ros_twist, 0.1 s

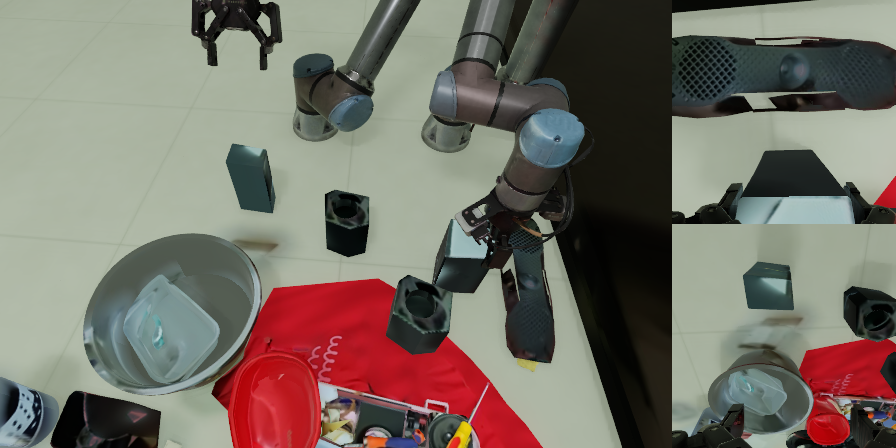R 371 -271 417, 49 -1 -87, 3 100 0, 88. L 510 233 133, 0 1 -100, 100 -7 0, 82. Camera 957 -23 781, -59 -7 -80, -12 99 0

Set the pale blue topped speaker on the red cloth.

right_twist: {linear: {x: 0.000, y: 0.000, z: 0.000}, angular: {x: 0.00, y: 0.00, z: 0.00}}
right_gripper: {position: 0.088}
left_twist: {linear: {x: 0.000, y: 0.000, z: 0.000}, angular: {x: 0.00, y: 0.00, z: 0.00}}
left_gripper: {position: 0.088}
